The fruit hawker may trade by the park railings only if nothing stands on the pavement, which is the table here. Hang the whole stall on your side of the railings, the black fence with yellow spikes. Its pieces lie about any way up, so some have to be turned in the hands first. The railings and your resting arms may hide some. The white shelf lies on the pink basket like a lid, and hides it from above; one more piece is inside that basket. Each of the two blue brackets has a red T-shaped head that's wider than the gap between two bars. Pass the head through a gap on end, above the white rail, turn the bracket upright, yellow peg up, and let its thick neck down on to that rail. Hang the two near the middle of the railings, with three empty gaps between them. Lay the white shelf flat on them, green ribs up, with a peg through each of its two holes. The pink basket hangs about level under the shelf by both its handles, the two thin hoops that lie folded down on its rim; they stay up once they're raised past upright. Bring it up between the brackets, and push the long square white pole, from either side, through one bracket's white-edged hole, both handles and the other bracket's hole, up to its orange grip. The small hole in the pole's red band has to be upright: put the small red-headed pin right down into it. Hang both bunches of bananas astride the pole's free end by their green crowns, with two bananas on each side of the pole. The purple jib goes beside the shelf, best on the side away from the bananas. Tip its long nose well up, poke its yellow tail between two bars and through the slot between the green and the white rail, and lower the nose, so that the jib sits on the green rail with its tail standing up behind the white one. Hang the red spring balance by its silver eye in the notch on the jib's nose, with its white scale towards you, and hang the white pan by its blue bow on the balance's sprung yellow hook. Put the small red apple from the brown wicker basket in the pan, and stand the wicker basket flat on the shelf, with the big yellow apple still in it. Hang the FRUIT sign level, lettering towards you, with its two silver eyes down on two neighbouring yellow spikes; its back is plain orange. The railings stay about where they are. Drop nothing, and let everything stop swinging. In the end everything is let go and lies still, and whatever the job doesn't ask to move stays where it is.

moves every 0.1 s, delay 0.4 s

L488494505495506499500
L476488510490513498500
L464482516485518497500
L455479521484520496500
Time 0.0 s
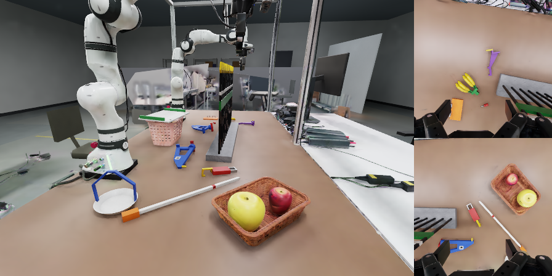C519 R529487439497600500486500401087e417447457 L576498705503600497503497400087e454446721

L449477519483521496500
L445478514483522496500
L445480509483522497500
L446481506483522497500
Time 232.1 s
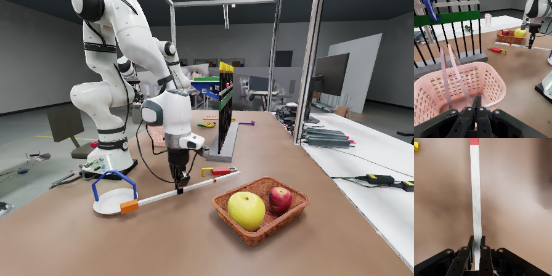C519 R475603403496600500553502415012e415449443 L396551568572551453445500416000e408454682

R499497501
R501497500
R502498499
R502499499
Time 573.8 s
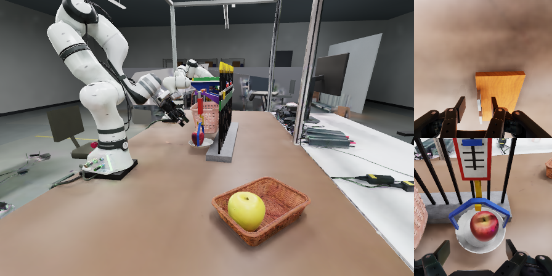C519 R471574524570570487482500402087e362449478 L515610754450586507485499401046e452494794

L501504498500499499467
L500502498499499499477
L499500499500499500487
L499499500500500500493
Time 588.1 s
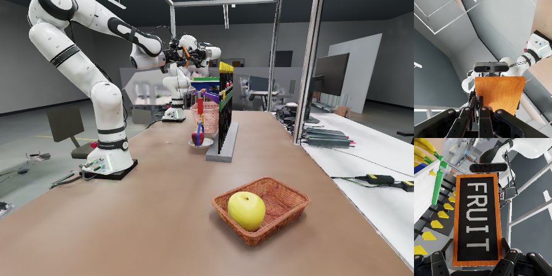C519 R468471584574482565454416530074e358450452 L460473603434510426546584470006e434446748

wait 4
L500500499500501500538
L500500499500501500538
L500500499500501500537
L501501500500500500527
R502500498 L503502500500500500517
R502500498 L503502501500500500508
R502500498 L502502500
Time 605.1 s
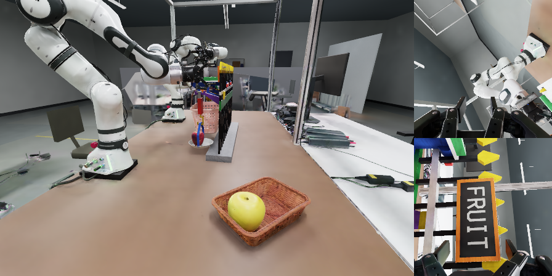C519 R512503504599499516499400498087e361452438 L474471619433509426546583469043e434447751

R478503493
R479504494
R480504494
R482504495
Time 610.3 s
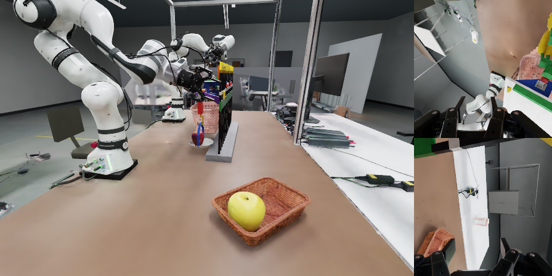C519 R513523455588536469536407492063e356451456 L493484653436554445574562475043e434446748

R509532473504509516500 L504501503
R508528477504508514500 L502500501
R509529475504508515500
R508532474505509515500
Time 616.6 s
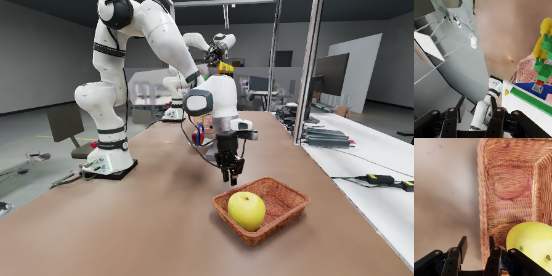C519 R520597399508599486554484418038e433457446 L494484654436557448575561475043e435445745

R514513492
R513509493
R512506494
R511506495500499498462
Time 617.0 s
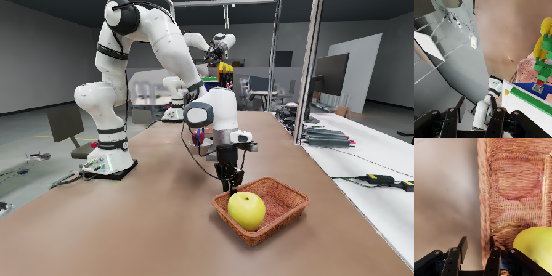C519 R521605398508599486554484418038e438460444 L494484654436557448575561475043e435445745

R511506495500499498462
R509507495500499499466
R506506496499500499476
R504504499500500500486
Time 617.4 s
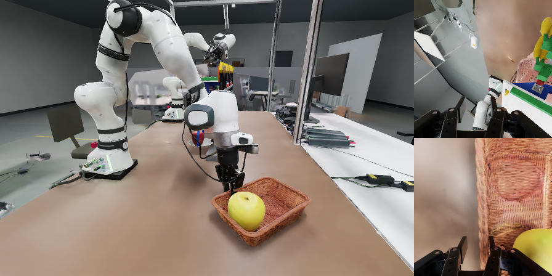C519 R522605397508599486554484418034e440462443 L494484654436557448575561475043e435445745

R501503501500500500495
R499503501500500500495
R499503502500500500495
R499502501
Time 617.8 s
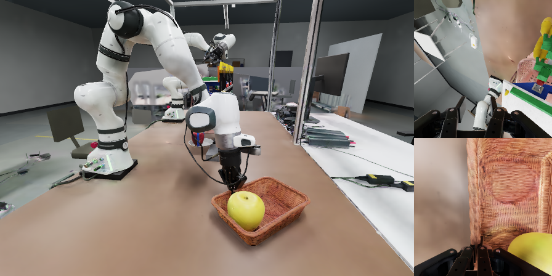C519 R524606396510599486555483418005e441463442 L494484654436557448575561475043e435445745

R499502501
R499502501
R499502501
R499495502
R499488502
R498470503
R497453503e474477515
R497453503e474477515
R495457502
R493467502
R491476502
R490481501
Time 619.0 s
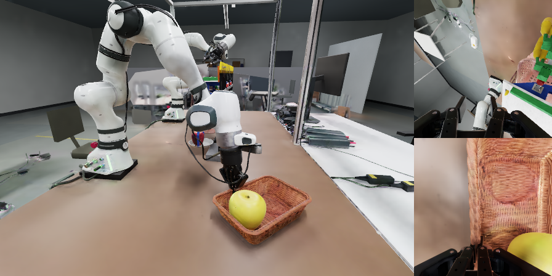C519 R525604396511598486555482418005e440462443 L494484654436557448575561475043e435445745

R491483502
R494485502
R496490502
R498495501
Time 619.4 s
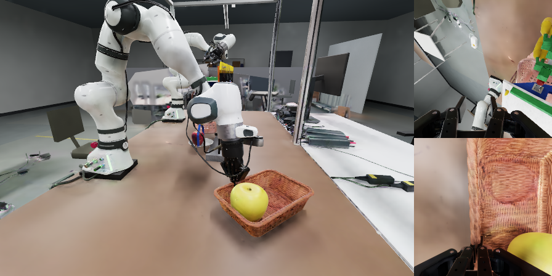C519 R525598396510598486555483418005e437459445 L494484654436557448575561475043e435445745

hold
R501502499
R502503499
R503502499
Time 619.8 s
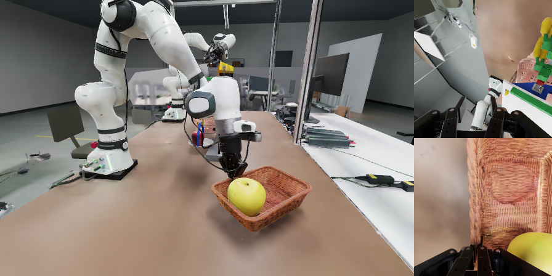C519 R523594397510599486555483418005e434457446 L494484654436557448575561475043e435445745

R503502499
R503502499
R503502499
R503502498
R503502498
R503502498
R503502498
R504501498
R504500498
R503500499
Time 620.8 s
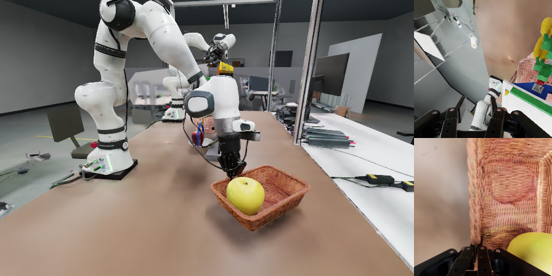C519 R523594397510599486555483418005e434457446 L494484654436557448575561475043e435445745

R502500499
hold
hold
hold
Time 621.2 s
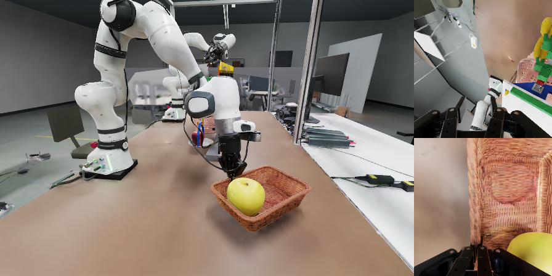C519 R523595397510599486555483418005e434457446 L494484654436557448575561475043e435445745

hold
R502486506 L503500502500495503500
R504473513 L506500503500491506500
R505460519 L509500505499488509500
R500463518 L507500506499490507500
R496458520 L507501507499490508500
R493456520500502502495 L508500506500489508500
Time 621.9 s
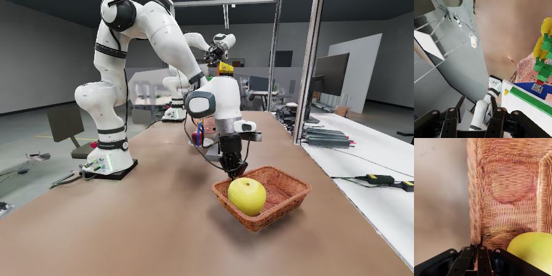C519 R524594397510598486555482418005e434457446 L495484654436556447575562476043e435445745

R492453522500502503495 L509500506500487509500
R491462517499502503495 L507500505500490507500
R491461518499502503495 L507500505500490507500
R490460518499502503495 L508500505500489508500
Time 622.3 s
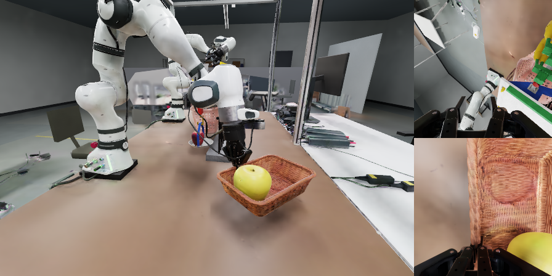C519 R528583402512598487555482419005e429453449 L497484656438550439571569484043e434446747

R490456521499502503495 L510501505500487509500
R490464517498501502495 L508501505500490507500
R490462518 L508501506499489507500
R489460520498501502495 L509501506499488508500
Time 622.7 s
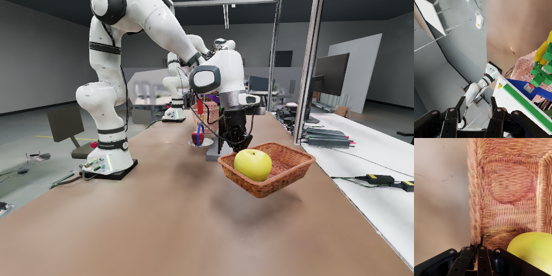C519 R529573408512598487555483418005e423450452 L500484657442545432566574492043e432446749

R488457523498502503495 L510501506499487509500e487500502
R489464517498502503495 L507500506500490507500e489500501
R489462518498502502495 L508501506500490507500
R488461518498502502495 L509501504501489507500
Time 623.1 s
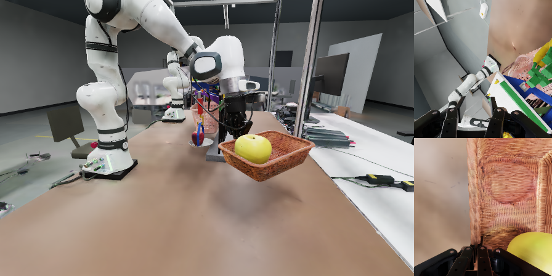C519 R529562414512598487556483419005e417447454 L503485658446540426561580499043e430447751

R488458521498502502495 L511501504500487508500
R488465516498502503495 L507501504500490506500
R488464518497502502495 L507501505500490507500
R487462519497502503495 L509501505500489508500
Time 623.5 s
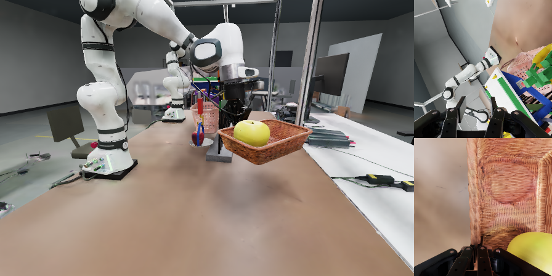C519 R529552420512599488556483419005e411445456 L506485659451535420553585504043e428447752

R487459522497502503495 L511502505501487509500
R488466516497502502495 L508502504501490506500
R488464516497502502495 L510502505500488507500
R487463517497502502495 L514502506500485509500
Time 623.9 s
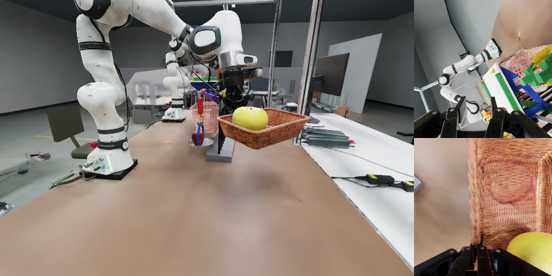C519 R528544426512599489556484419005e406444457 L508485660457531415546588509043e426448753

R487469514497502502495 L512502506500487508500
R487465517497501502495 L514504508500485509500e482498493
R486463519497501502495 L516505508500484511500e482497490
R487469516497501502495 L514505507501486509500
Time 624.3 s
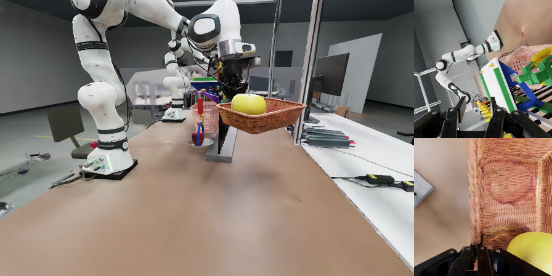C519 R527533433512599489556484419005e402443459 L512486662466527410536592514043e423448754

R487466518497501502495 L515506507501487509500
R486464520497501502495 L517506507501487508500
R485460523497500502495 L519507507501486509500
R487469517497501502495 L513505506501490506500e491496486
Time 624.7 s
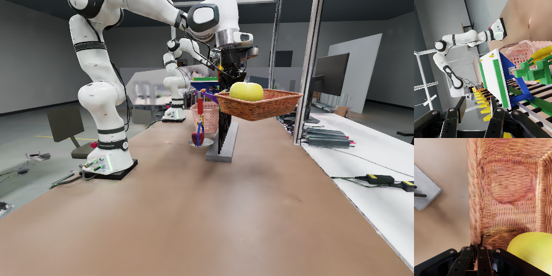C519 R526524440512599489557484420005e398443460 L517487664477523405523596518043e419448754

R486468518497501502495 L515506507501490506500e493494483
R485467520497501502495 L519508509501489507500
R485463524497500502495 L526512510501487509500
R487470518497501501495 L521512508501490507500
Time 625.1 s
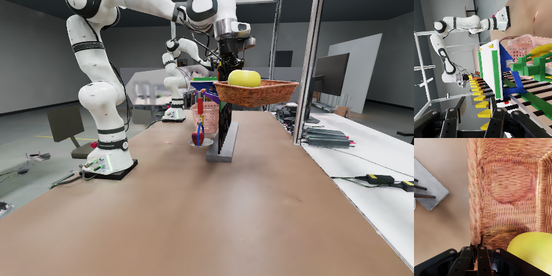C519 R524514447512599489559484421005e395443460 L522489665487521403512597520043e417448753

R486469519498500501495 L514509504502494504500
R485468520 L509506502502497501500e502493480
R484465524498500502495 L507504501e502493479
R486472519 L506504501
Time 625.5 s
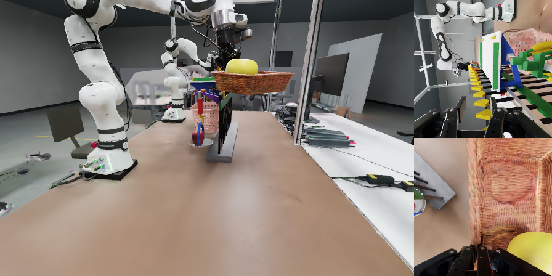C519 R522506455512599488561483423005e393443461 L526490668496519402502598519043e415447751

R486471522498500502495 L504505501
R484470524499500502495 L502504501
R483466528499499502495 L501502501
R486472521
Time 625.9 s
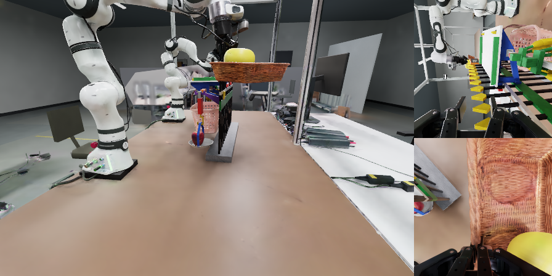C519 R520497461513598488563483425005e391443462 L528491668499520402500598520043e415447748

R485472522499500501495 L502498501e503496488
R484472524498499501495 L502497501e502496489
R482469528498499501495 L502498500
R484474522
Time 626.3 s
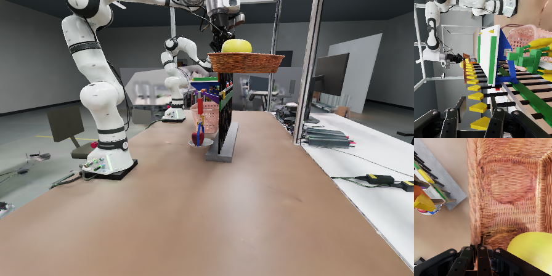C519 R517490468513599489566483427005e390443463 L528492668499521402499598521043e415446746

R483474523499500501495
R483473525499499501495
R481471529499498502495
R484477522 Le499498493
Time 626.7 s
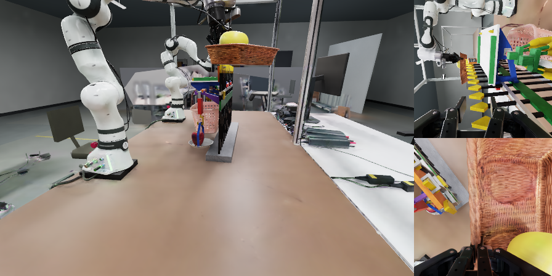C519 R514483477514598489569482430005e390443463 L528492669498521402501598521043e416445743

R484477525499499501495 Le499498492
R485477527499499501495
R483475532498498502495
R486480524
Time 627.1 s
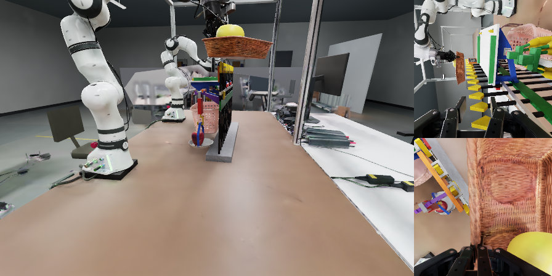C519 R510475486514598490573482434005e390443464 L529491668498521402501598521043e416445742

R486481526498498502495
R486482528499498501495
R484480533499497501495
R487484525 Le500498493
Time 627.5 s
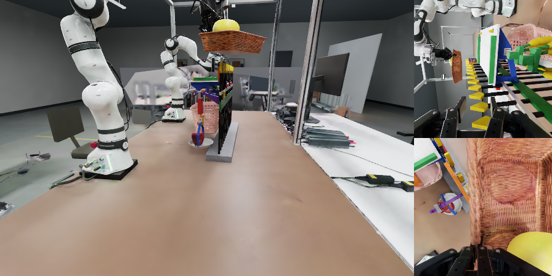C519 R506470494515598490576482437005e390443465 L529492668498521402501598521043e416444741

R486485527498498501495 Le500498492
R485487530498497502495
R482487536498496502495
R486489527
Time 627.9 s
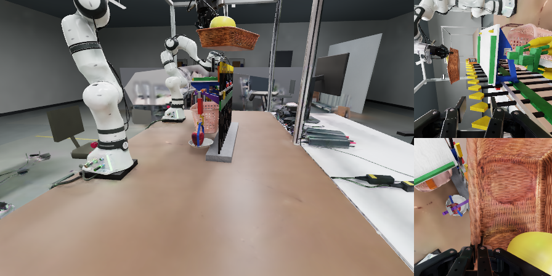C519 R501464505516598491580482442005e391443466 L528491668498521402501598521043e416444740

R486491528499498501495
R485493530499497501495
R482494536499496501495
R485495528
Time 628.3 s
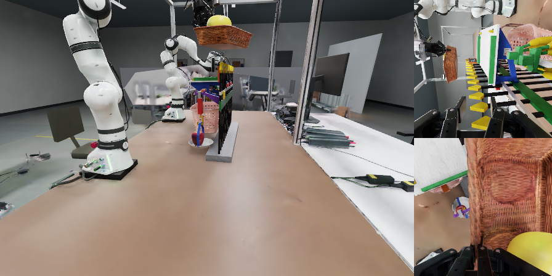C519 R497462514516598492583482447005e392443468 L529492668498521402501598521043e416444739

R485498529498498501495 Le500499493
R485501530498497501495 Le501498492
R483503536498496501495
R487503527
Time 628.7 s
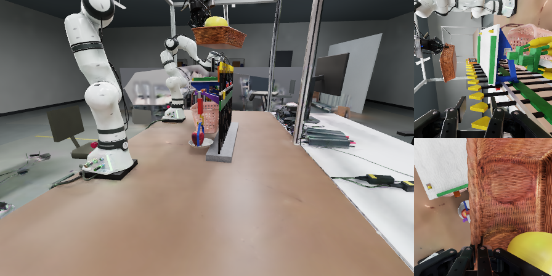C519 R492460524517598493587482453005e393443469 L528492668498521402501598521043e416444739

R488505527498498500495
R489508529498497500495
R488511534498496500495
R493508527
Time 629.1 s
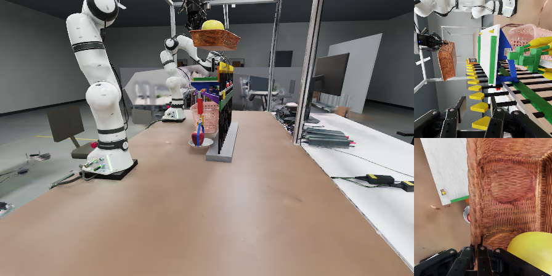C519 R487461535516598494590483460005e394443471 L528492668498521402501598521043e416443737

R495511529499498498495
R497513531500498497495
R496517536499497497495
R498514526499499497495 Le500499493
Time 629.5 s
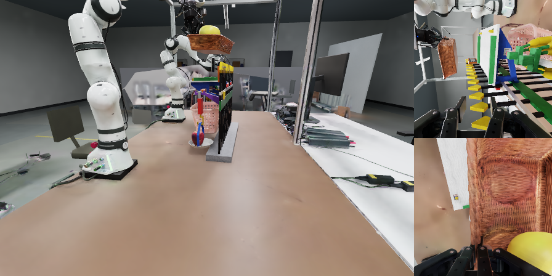C519 R482464545515599494593484466005e395443472 L529492668498521402501598521043e416443737

R499518526498499497495 Le500499493
R501521526498499496495
R500526531498498496495
R501521523498500496495
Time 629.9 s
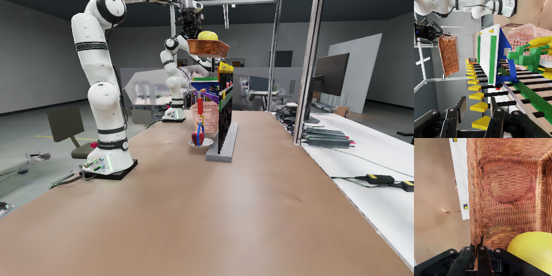C519 R479468555514599496595485471005e397444474 L529492668498521402501598521043e416443736

R502522523497500496495
R503524525498500496495
R503525528498499496495
R503522522498500496495
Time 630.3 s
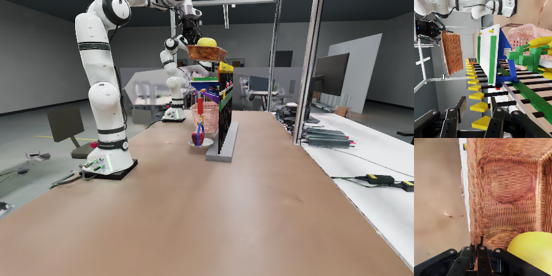C519 R476475566514599498596486477005e400445477 L529492668498521402501598521043e416443735

R504520519498500496495
R506516516498501495495 Le501499494
R506514514498501495495 Le501499493
R506513512498502495495
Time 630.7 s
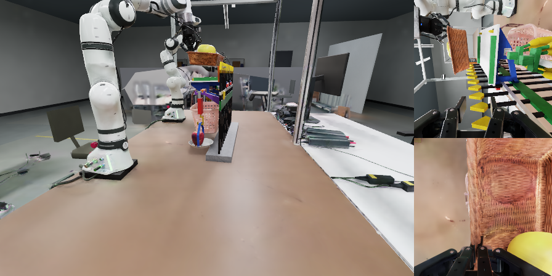C519 R475482574514599498597486480005e403446479 L529492668498521402501598521043e416443735

R505511510498502496495
R506508508498502496495
R506506506499502496495
R506505506499502496495
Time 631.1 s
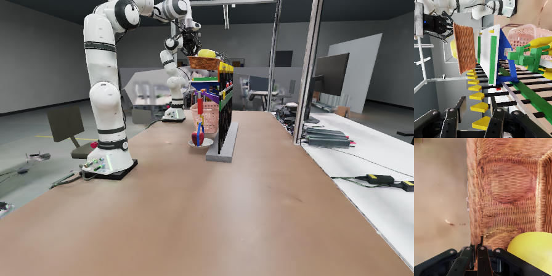C519 R475486579514599498597486482005e405446481 L528491668498521402501598521043e416443734

R506504506499502496495
R505504506499502495495
R506503505499502495495
R506501502498503495495
